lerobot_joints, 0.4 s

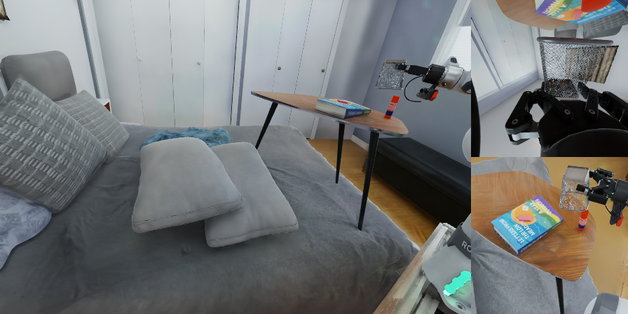R joints -73 47 3 -65 91 82 -106, 586 498 226, -46 88 12, -88 -47 8, 80. Camera -651 74 271, 57 69 -45, 79 -60 8
{"j1.pos": -72.9, "j2.pos": 47.1, "j3.pos": 3.5, "j4.pos": -65.0, "j5.pos": 90.5, "j6.pos": 81.6, "j7.pos": -106.4, "grip.pos": 91}

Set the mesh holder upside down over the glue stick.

{"j1.pos": -76.2, "j2.pos": 49.9, "j3.pos": 4.3, "j4.pos": -62.7, "j5.pos": 90.4, "j6.pos": 74.6, "j7.pos": -108.1, "grip.pos": 46}
